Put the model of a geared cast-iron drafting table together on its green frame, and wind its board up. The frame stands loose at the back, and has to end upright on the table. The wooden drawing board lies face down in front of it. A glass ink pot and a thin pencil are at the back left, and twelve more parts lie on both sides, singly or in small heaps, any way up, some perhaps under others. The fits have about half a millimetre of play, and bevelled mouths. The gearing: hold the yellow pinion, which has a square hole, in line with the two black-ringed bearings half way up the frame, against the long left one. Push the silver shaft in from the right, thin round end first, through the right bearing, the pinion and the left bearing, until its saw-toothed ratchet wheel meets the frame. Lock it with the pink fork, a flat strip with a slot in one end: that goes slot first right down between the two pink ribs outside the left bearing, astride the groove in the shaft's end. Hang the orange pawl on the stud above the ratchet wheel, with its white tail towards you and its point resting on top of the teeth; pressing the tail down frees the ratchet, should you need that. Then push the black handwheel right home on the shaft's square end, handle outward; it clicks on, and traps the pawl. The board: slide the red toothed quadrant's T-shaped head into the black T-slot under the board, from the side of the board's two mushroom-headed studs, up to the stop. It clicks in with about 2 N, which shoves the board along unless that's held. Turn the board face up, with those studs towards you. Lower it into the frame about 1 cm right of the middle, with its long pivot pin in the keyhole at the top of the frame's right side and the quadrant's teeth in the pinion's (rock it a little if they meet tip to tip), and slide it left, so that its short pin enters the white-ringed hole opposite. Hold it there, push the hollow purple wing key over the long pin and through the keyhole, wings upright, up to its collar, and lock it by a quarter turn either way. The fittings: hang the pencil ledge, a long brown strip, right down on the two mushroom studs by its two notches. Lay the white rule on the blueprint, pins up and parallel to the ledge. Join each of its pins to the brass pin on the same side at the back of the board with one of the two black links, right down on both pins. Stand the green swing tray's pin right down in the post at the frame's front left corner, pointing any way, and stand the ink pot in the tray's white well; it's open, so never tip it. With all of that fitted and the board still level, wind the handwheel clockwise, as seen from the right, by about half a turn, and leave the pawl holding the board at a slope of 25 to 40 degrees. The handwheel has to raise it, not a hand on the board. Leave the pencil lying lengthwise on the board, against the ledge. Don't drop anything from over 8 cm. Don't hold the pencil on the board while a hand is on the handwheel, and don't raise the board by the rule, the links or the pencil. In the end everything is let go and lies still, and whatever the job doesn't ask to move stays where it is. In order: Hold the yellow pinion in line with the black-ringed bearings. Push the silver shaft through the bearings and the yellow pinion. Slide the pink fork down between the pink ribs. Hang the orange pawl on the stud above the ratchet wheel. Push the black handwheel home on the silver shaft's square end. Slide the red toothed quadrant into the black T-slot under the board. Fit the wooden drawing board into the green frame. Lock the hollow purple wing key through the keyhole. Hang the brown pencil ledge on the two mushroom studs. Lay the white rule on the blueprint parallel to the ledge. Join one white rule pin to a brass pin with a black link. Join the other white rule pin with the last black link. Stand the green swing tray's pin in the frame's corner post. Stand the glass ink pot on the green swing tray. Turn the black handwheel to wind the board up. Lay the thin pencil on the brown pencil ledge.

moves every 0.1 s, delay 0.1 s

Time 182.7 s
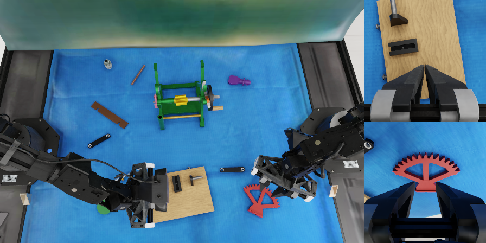C569 R558681269486595474589500454028 L489681267558582503504501400000

hold
hold
R499508498
R498515496501500499500
R499514496
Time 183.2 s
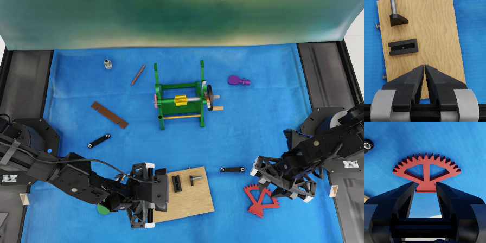C569 R558683269486596474589500454028 L489681267558582503504501400000

R499512496
R498511497
R498511497
R499509498
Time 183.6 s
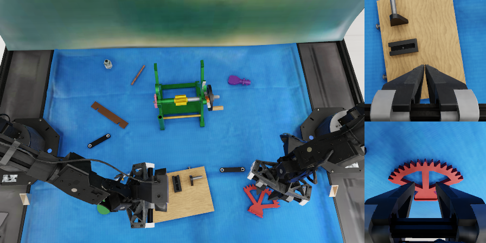C569 R558688268487596475589500454028 L489681267558582503504501400000

R499507498
R499507497
R499508497
R499508497
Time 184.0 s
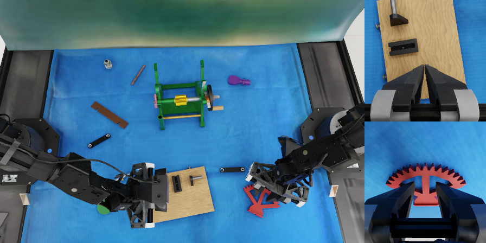C569 R557690267487596475589500454028 L489681267558582503504501400000

R500505499
R500502499
hold
hold
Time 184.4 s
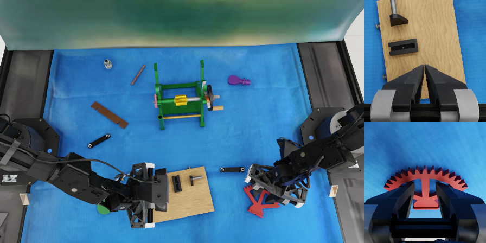C569 R557692267487596475589500454028 L489681267558582503504501400000

hold
R500499500500500500472
R501500500500500500472
R500499500500500500485
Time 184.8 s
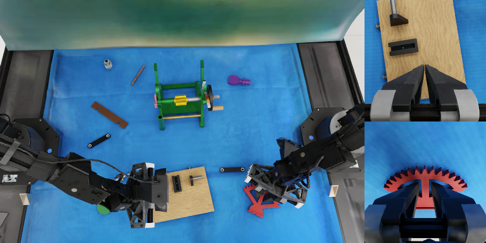C569 R557692266487596475589500454009 L489681267558582503504501400000

R500499500500500500491
R500500500500500500491
R500500500500500500491
R500492500
R500484500
R499476499
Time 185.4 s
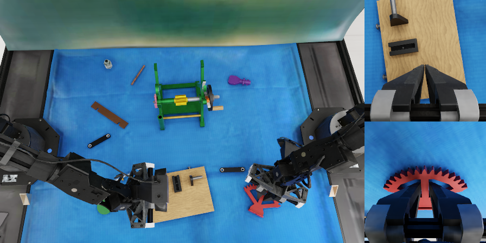C569 R558690267488596475589499454009 L489681267558582503504501400000

R497470498
R494471498
R494475498
R494484498
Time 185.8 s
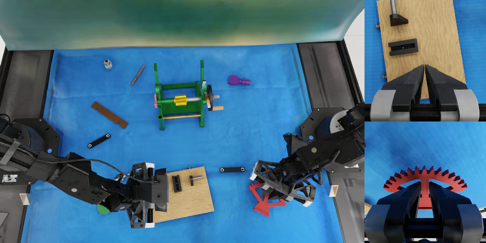C569 R559682267488596475589499454009 L489681267558582503504501400000

R494491498
R494495498
R493495497
R493495497
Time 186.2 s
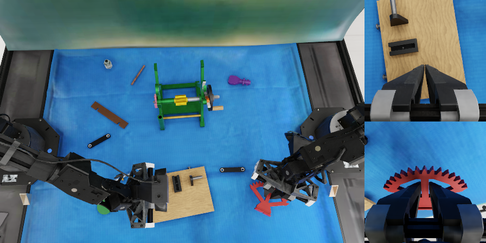C569 R559681267489596475589499455009 L489681267558582503504501400000

R493495497
R495497498
R497499499
R498499499
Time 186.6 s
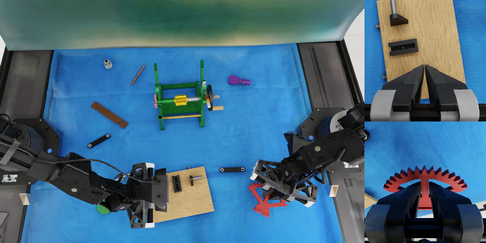C569 R558680266487596475589500454009 L489681267558582503504501400000

hold
hold
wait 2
R496499501500497502491 L500509501
R492497501500494504491 L500516501
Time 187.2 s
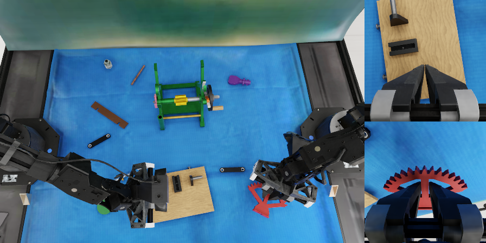C569 R557679266487596474590500455009 L489681267558581502504500400000

R484493503501489509491 L499521502
R479491505501486511491 L496523504
R476489506502484513491 L495520505
R475488508502485513491 L493518505501499504500
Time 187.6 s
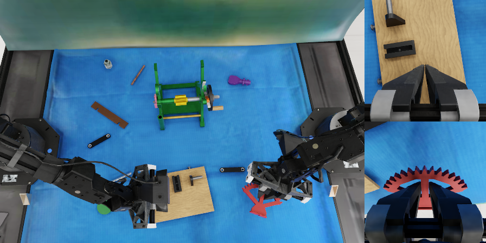C569 R551677267480594473595512472009 L490685266560580502503499400000

R475487508503485514491 L492516505501499504500
R475487509504485514491 L492516506501498504500
R475486509504485515491 L492516506501498504500
R475485510505485515491 L492516506501498504500
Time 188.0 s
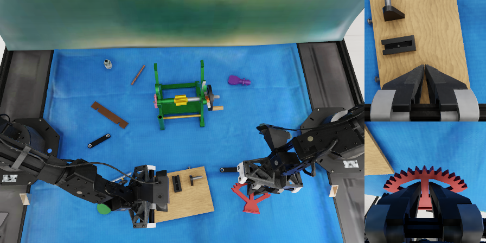C569 R544673269471591471596529493009 L489688266558582502505499400000

R475484511506485515491 L493514506501498504500
R475483512506485515491 L493512506501499503500
R475482512507486515491 L494510505501499503500
R475482514508487515491 L494510505502499503500
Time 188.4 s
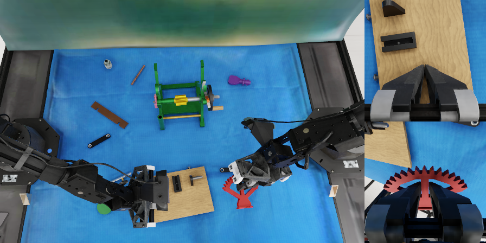C569 R536669272461588471589544514009 L488689266557582502505499400000

R476482514509487515491 L494510505502499503500
R476481515509486516491 L494510505501499503500
R476481516510487516491 L495509505
R476481517510488515491 L495509505
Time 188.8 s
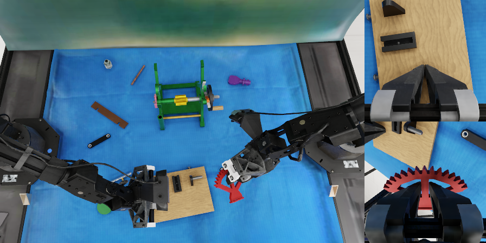C569 R529665276452583472575556535009 L488689266557582502505499400000

R475483518512489515491 L495509505
R476486519513490515491 L495508505
R474490520515491515491 L496508505
R474493521515491514491 L495508505
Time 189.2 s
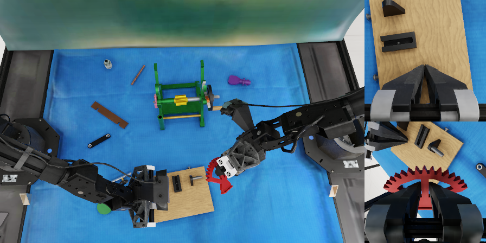C569 R521661281441577476559561553009 L488689266557582502505498400000

R473495522516492514491 L495508504
R473497524517493513491 L495509504
R473499523517494513491 L495509505
R474500522518494514491 L495508504
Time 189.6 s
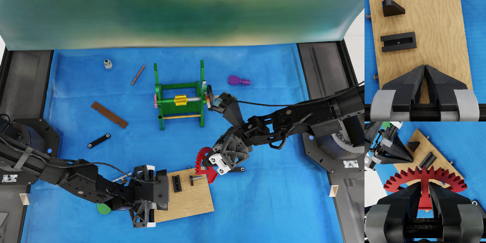C569 R512661287432572484543556571009 L488689266557582502505498400000

R474502521517495514491 L495509504
R474503520517495514491 L496509504
R475504517517493514491 L495509504
R476505515519490514491 L494509505
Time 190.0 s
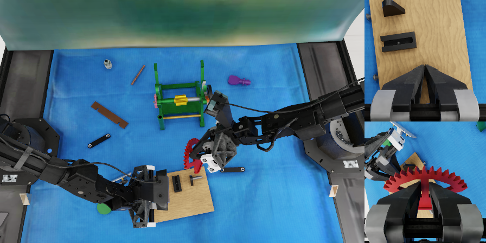C569 R504664293423563493531547583009 L488689266557582502505498400000

R478507511520489514491 L495509505
R480509508518490514491 L495509504
R482510503516490515491 L496508504
R484509501515490515491 L495509505502499502500
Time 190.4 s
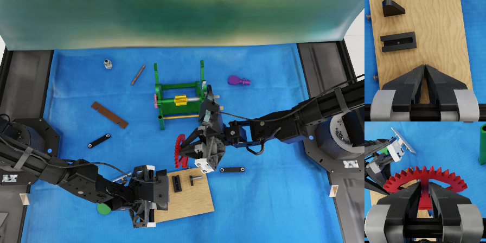C569 R497669295414550494513532594009 L488689266557582502505498400000

R488510497514489515491 L495509505
R492509495513489514491 L495509504
R496506497509492510491 L495508504
R499505496507494508491 L495508504
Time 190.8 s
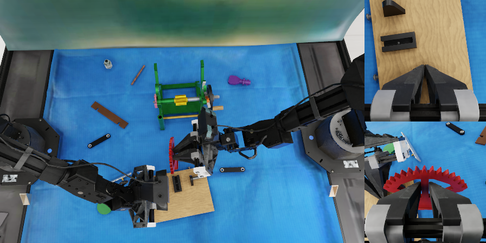C569 R492673292408537489496519598009 L489689266557582502505499400000

R502505496506494507491 L495509504
R503504496505494507491 L495509504
R502503496504494507491 L495509504
R503501499503497505491 L495509504
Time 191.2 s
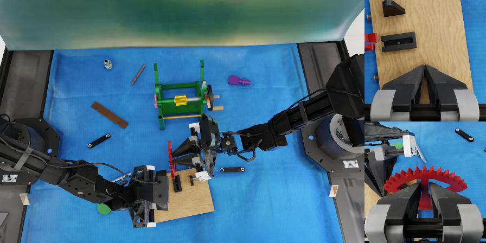C569 R492675289406530484487513598009 L489689266557582502505499400000

R503501499503497504491 L495508504
R504502498503496504491 L495508504
R504502497503496505491 L495509504
R504500500502498503491 L495509504
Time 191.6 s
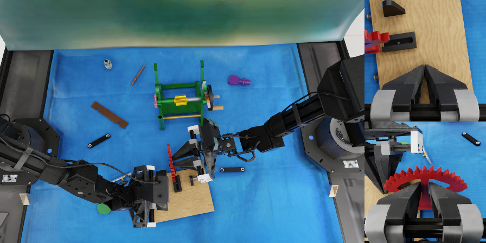C569 R492677288406526480482509598009 L489689266557582502505499400000

R504498502 L495509504
R504498503 L495509504
R504499503 L495509504
R503497504 L495509504
R504498503 L495508504
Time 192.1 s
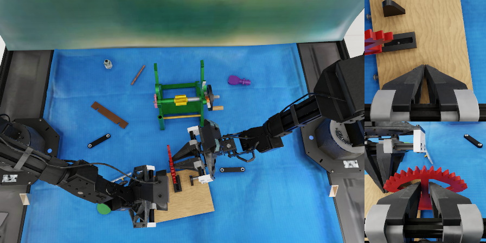C569 R493677288406526479481509598009 L489689266557582502505499400000

R502497502 L495508504
R501496502 L495509504
R500496502 L495509504
R500496502 L495509504
